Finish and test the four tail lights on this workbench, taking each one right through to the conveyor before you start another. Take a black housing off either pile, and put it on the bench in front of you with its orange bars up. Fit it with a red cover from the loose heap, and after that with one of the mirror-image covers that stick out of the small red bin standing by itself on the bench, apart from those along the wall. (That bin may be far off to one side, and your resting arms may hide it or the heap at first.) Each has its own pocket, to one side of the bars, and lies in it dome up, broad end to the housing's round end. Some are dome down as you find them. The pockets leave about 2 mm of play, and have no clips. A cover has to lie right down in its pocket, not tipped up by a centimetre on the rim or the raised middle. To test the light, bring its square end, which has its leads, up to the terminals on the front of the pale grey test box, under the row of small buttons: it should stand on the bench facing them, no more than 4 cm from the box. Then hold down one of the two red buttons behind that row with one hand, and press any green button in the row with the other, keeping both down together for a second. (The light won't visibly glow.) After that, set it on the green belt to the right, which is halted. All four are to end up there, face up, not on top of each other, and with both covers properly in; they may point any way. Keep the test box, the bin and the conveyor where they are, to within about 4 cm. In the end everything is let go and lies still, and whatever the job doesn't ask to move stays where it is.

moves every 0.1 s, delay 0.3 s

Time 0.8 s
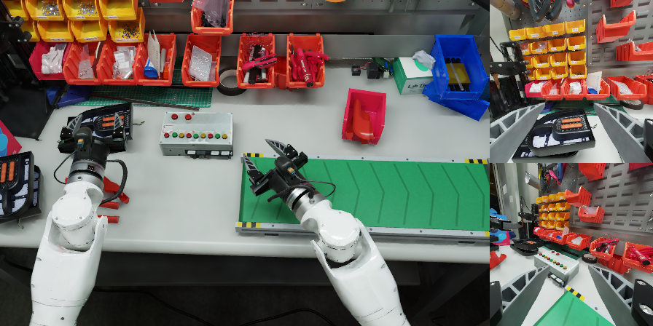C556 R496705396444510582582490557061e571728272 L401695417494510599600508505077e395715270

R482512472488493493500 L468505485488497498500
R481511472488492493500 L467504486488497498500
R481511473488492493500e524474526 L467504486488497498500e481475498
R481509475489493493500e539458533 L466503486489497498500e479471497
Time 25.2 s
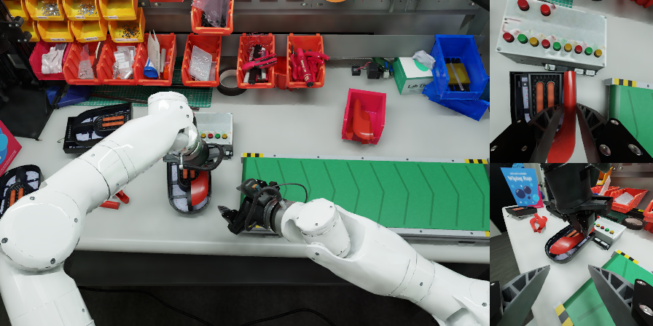C556 R481718371436553556566500575061e594694293 L464726398511595530599487503019e418636310

L499509499e489518503
L503506498
L503502499
hold
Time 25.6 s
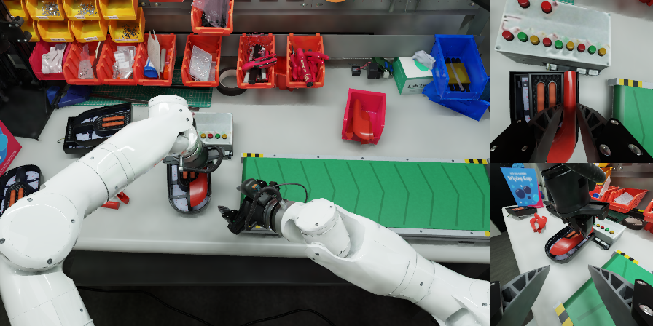C556 R481718371436553556566500575061e594694293 L463728398511595530599488503019e417638311

hold
hold
R507498504499503500514 L500500500500499500527
R515497509499505500514 L500500500500499500527
R524494514498508500509 L500492499500500500520
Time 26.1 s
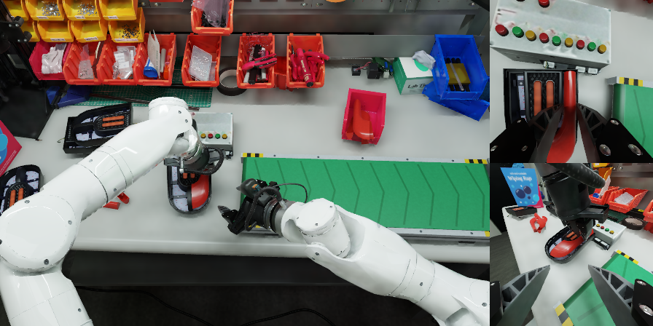C556 R481718371436553556566500575061e594694293 L464729398512595530599487503019e415640311

R530494517497510499500 L500483498e492504498
R532493519498511499500e508485499 L496472496503503499500e482502492
R532492520498511499500e508483500 L495469494504506497500
R533492520498511498500 L486478491507511497500
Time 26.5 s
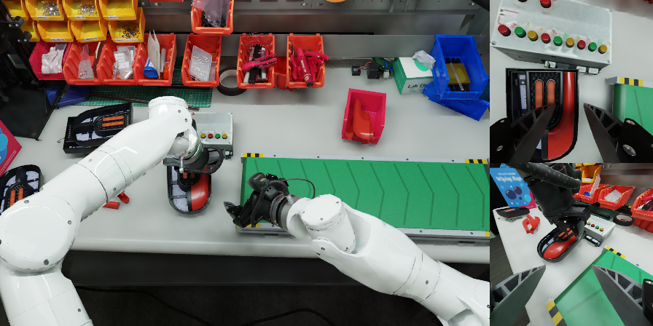C556 R487717374441555559572502569075e595693292 L463727398511595530599488504044e414640310

R532492519497510499500 L481486491510515497500
R531491519497510499500 L478495487509517496500
R533491520498511499500 L481496487509517496500
R531491520498511499500e504484502 L480498487509516496500
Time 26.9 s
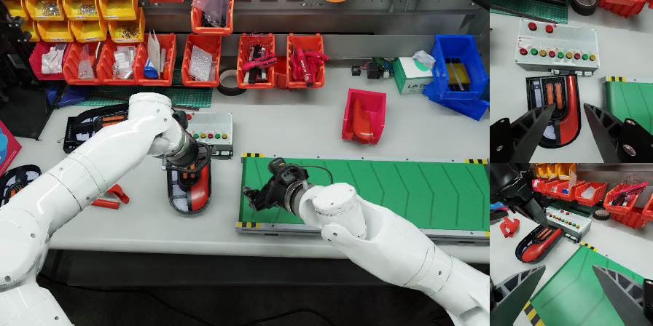C556 R499715382452559565582504558075e598688292 L459718396517592536599486491044e404641304

R532492519498511499500e504482503 L481499486509516496500
R533491520498511498500 L480499486509516495500
R532492519497511499500 L480499487509516495500
R530492519497510499500 L479498488509516496500e483508472
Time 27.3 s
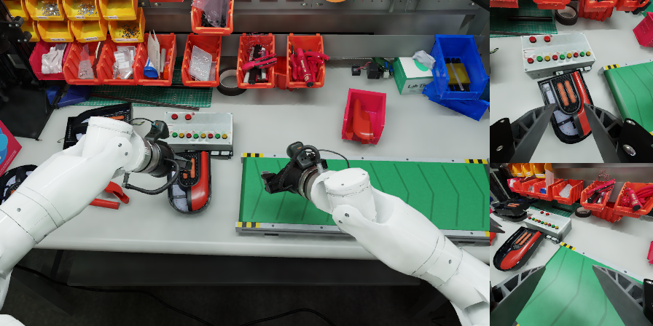C556 R512712389462562569589505545075e599685292 L450716392530585543592485465044e389648292

R530491519498510499500 L479498489509516496500e486505474
R530491519498510499500e499486506 L477498489509516497500
R530491518498510499500e499485506 L475498490509515496500
R532491519498511499500 L476497491510515496500
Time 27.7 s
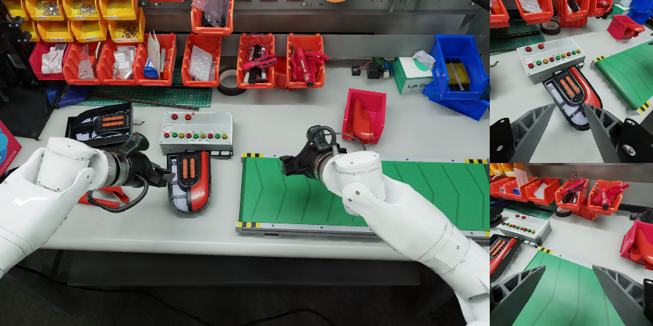C556 R525710396474566571595505530075e599681294 L442715387546576545580487441044e380654280

R531491519497511499500 L474498491510515497500
R529492518497510499500 L476498491509514497500
R529492519497510499500 L476500492508514497500
R530493518497511499500e494485509 L485501496505508498500
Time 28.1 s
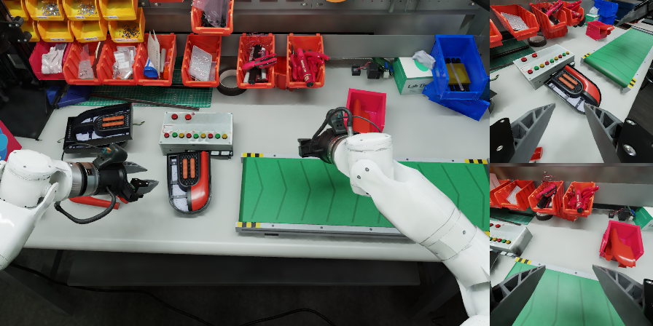C556 R537707404486569571599504516075e598676296 L433713383560567543562494422044e376657273

R529492518497511500500e494483510 L492503500
R531491518498511499500
R530491518498510499500
R517496511498506499500
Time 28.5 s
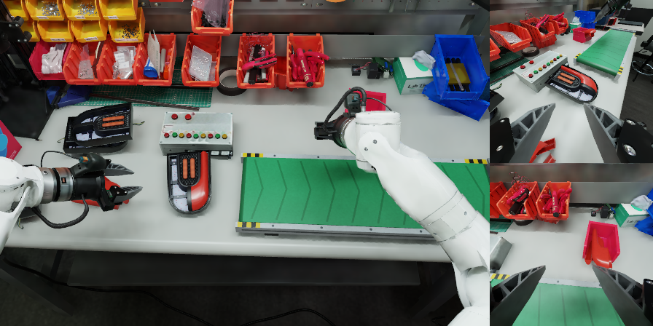C556 R549705411497572569600503501075e595673300 L426713380568561539549500413044e376658272

R515496510498505500500
R515496510498505500500
R518495511499506499500e494486506
R510497507499504499500e496486504
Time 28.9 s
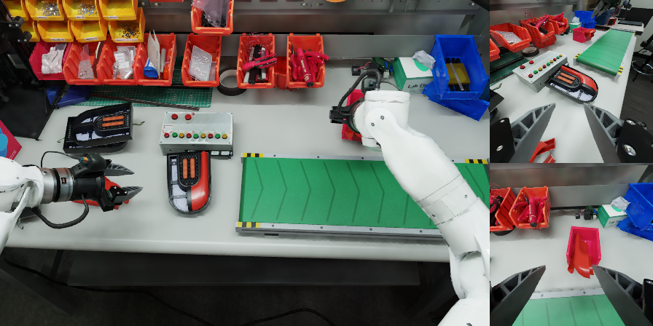C556 R559702417506574567599502489075e592669304 L426713380568561539549501413044e376658272

R509497506499503499500
R508497506499503500500
R508497505499503500500
R506498504
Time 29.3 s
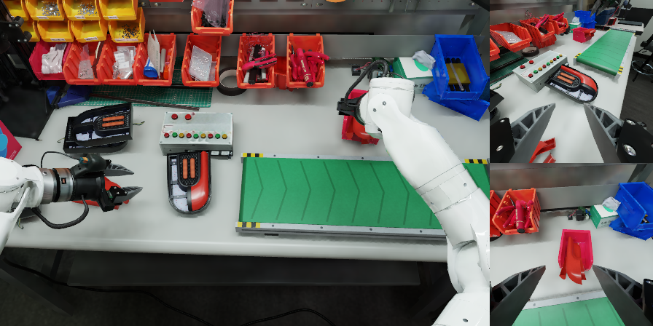C556 R565701420511575565598501482075e590665306 L426713380569561539549501413044e376658272

R505498504499502500500
R506498504499503500500e497489502
R505498504e497487502
R506497503500502499500
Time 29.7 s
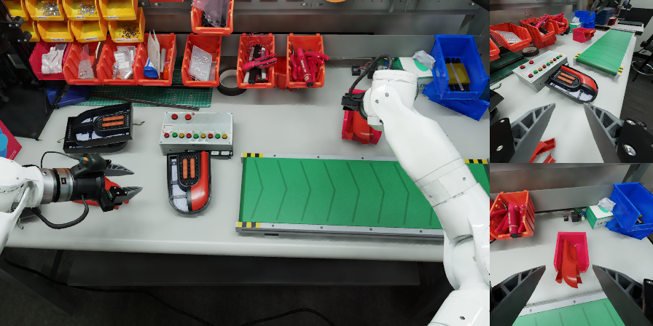C556 R568700422513576563598501478075e588664307 L426713380569561539549500413044e376658272

R503498502
hold
hold
hold
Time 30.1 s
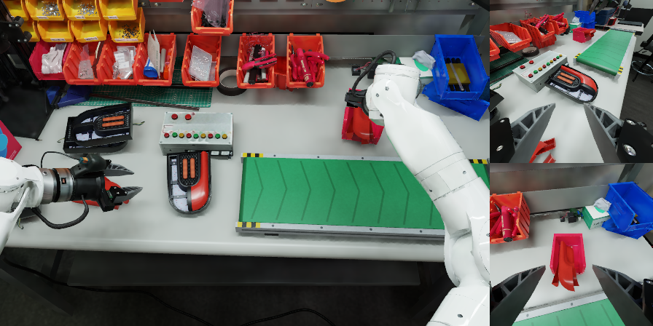C556 R570700423515577562597500475075e587661308 L426713380569561539549500413044e376658272

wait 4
R498506501500499500485
R496512502500499500485
R494521503499498501491
R492526504498498501500
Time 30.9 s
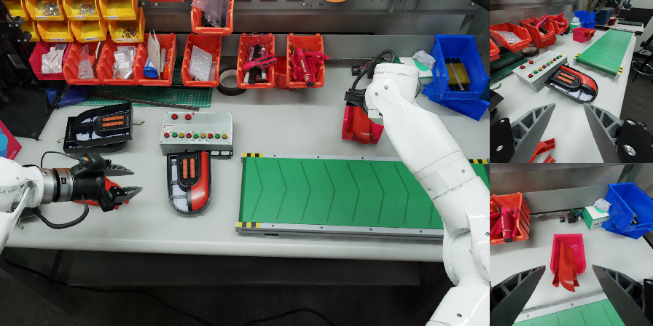C556 R570700423515577562597500475072e587661308 L426713380569561539549500413044e376658272

R496518502
R496516502499499501500
R496515503e499498500
R497518503e498498501
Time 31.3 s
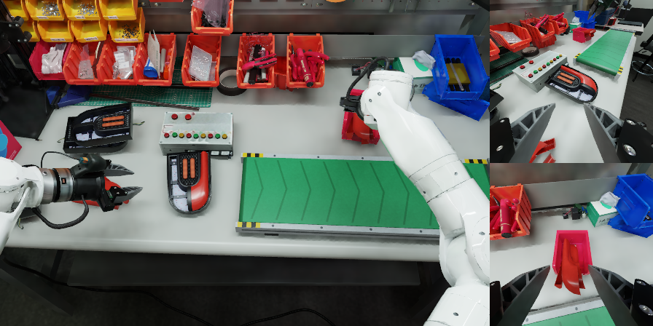C556 R568706425513577562597501478061e586663309 L426713380569561539549500413044e376658272

R500510502
R501506503
R501506504500499500500
R501508504
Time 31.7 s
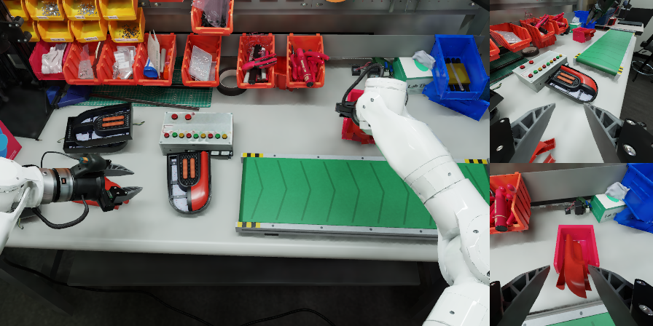C556 R566712426512578562598502478061e585663309 L426713380569561539549500413044e376658272

R502509504
R501509504
R501509503
R500506502e497495502
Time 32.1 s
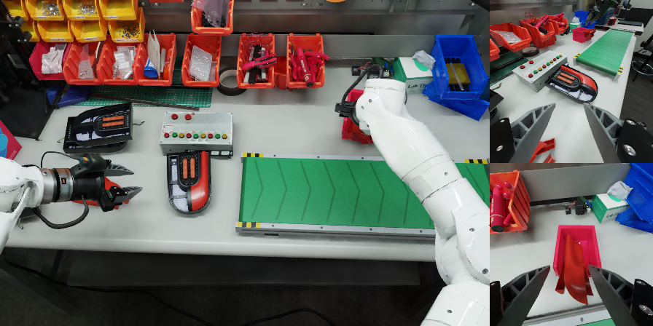C556 R566714428511578562598502479061e584664310 L426713380569561539549500413044e376658272

R501503501e498494501
R502499500
hold
hold
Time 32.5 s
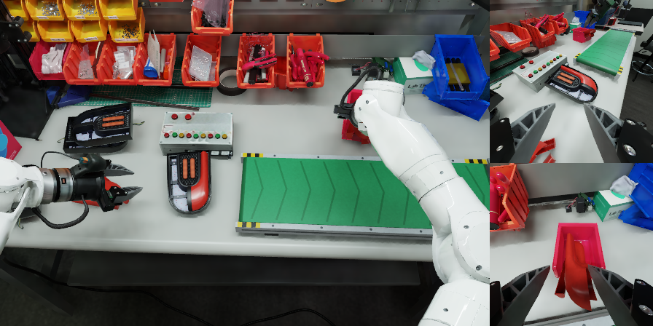C556 R566717429511578562598503479061e583663310 L426713380569561539549500413044e376658272

hold
R502507507498500499470
R504513513497499497470
R503512510497500498482
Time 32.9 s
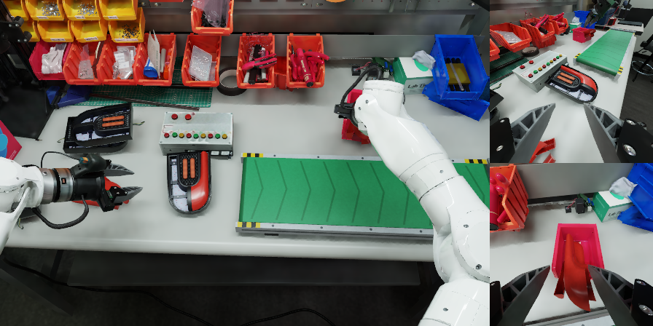C556 R566716429511578562598502479061e583663311 L426713380569561539549500413044e376658272

R502513507
R502512507
R502513506
R502510505
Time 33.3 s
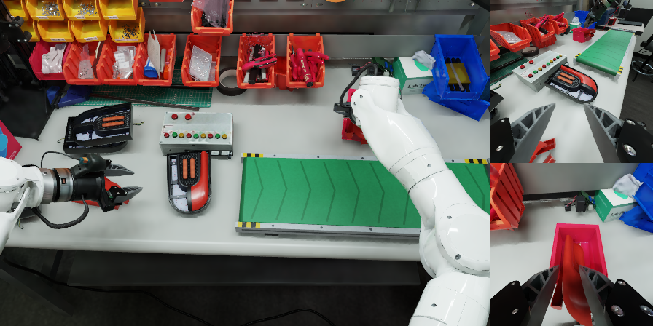C556 R567720433513579560598500480031e578663314 L426713380569561539549500413044e376658272

R501509504
R501508504
R501509504e493497503
R501508504e493496503
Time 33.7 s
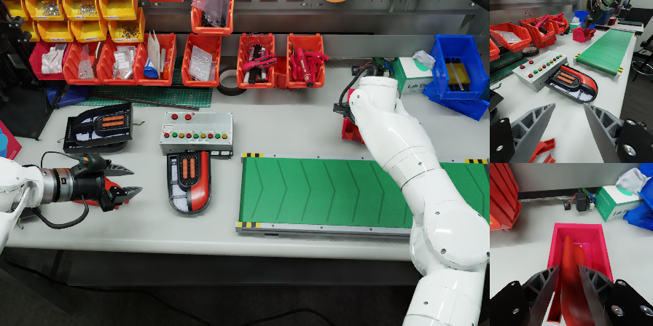C556 R568723435513579559598500480031e574664316 L426713380569561539549500413044e376658272

R503504503
R501502502
hold
hold
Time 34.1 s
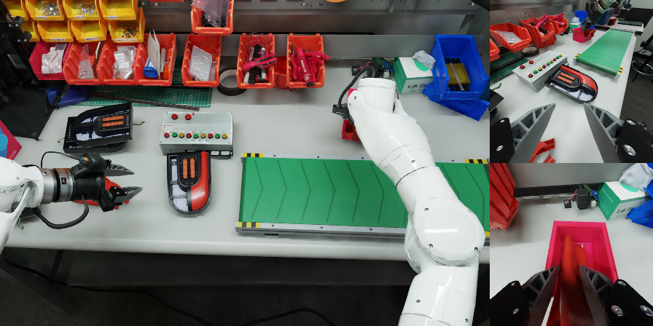C556 R568726437513580559598500480031e571664317 L426713380569561539549500413044e376658272

hold
hold
R500501500500499500477
R500501499500499500477
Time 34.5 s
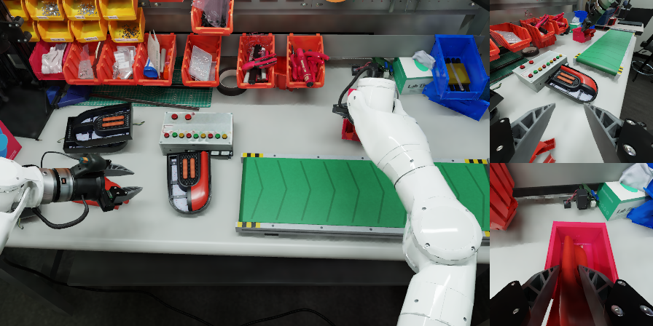C556 R568726437513580559598499479031e571664317 L426713380569561539549500413044e376658272

R501501499500500500488
R501501499500500500489
R501501499500500500489
R501501499500500500489
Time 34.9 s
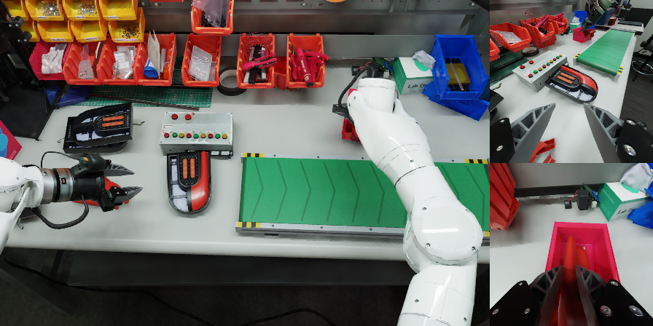C556 R568726437512579559598499480019e571664317 L426713380569561539549500413044e376658272

R500501500
R500500500
hold
hold
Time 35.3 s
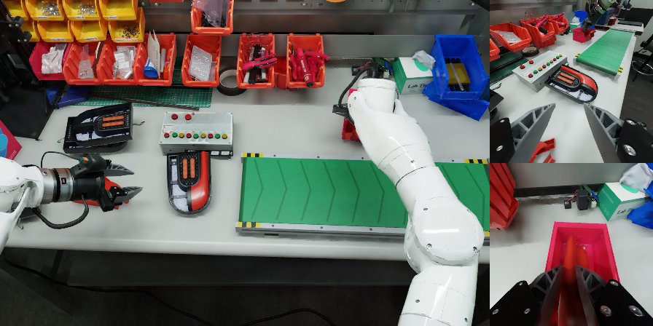C556 R568726437513579560598499480019e572663317 L426713380569561539549500413044e376658272

hold
R499493495 L493497505500506499516
R497486491 L486493510500512498516
R495475487 L478493515501512499509
R493466486 L476494516501512499500
R486467485 L485497511500506500500
R479471485503498501490 L493501508
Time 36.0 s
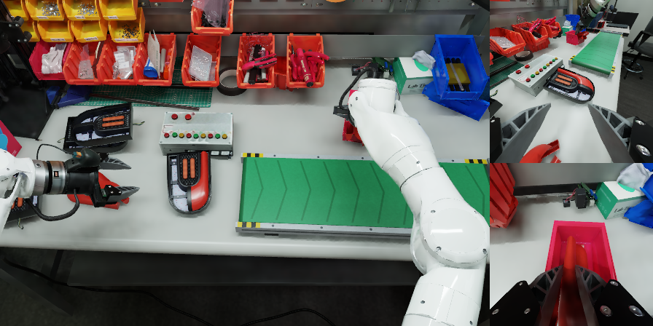C556 R568724434513580558598499480019e575662315 L424710381575559531538500408059e379657280

R470480487504497501490 L498501501
R468485488504497501490
R464492489503497501490
R464495491503497502490
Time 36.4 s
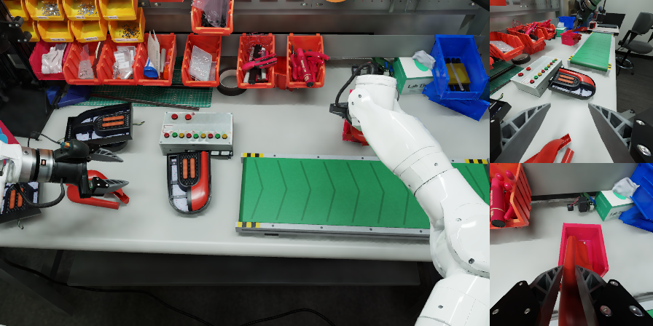C556 R562714427512579560598500480019e581659312 L419709384577559525531500405059e385657290

R463498492504496502490
R464500492504497501490
R465501491503497501490
R462500492503496502490
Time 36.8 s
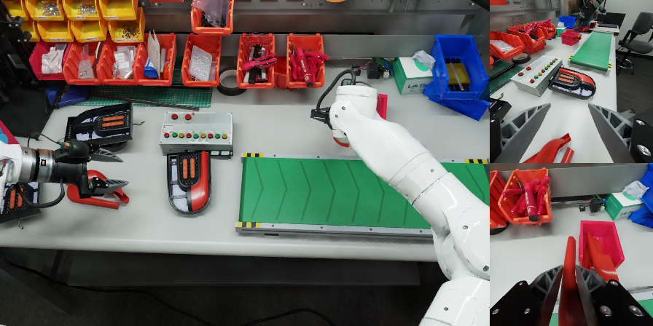C556 R549712423509577563599502484019e583659310 L419709384577559525531500405059e385657290

R461500492503496502490
R462500491503497501490
R462500491503497501490
R461500491503496502490
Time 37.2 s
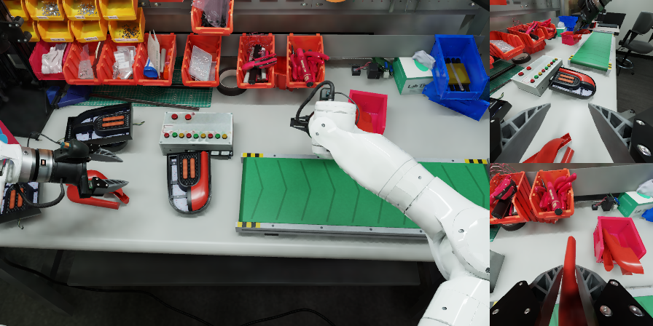C556 R536713419505575567599505488019e582660311 L419709384577559525531500405059e385657290

R462500492504496502490
R463500492504497501490
R462501491503497501490
R461501491503496501490e487510507 Le502495502
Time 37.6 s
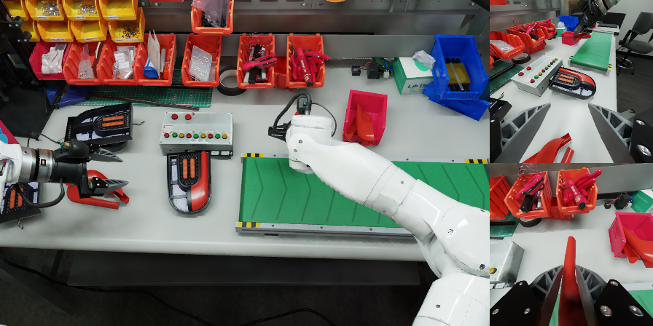C556 R522714415501572569599507492019e579661313 L419709385577559525531500405059e385657290

R462501491503496501490e487511507 Le502495502
R461501490503497502490
R461500490503497502490
R461500491503496502490
